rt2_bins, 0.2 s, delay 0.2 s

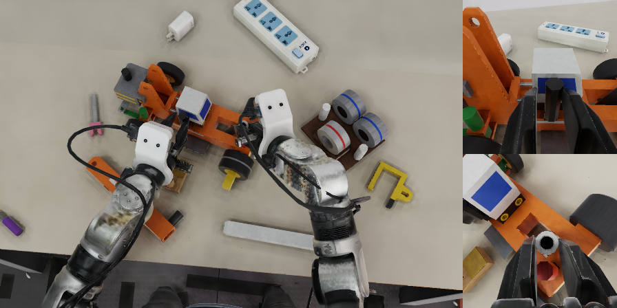R 392 23 73, 52 56 -64, 51 -81 -29, 17. L 386 128 91, 94 -22 -25, -23 -97 -1, 19. Camera 60 -6 935, 32 5 -95, 15 -99 0

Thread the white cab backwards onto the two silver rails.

0 128 128 128 128 128 128 252 129 132 128 128 128 127 200
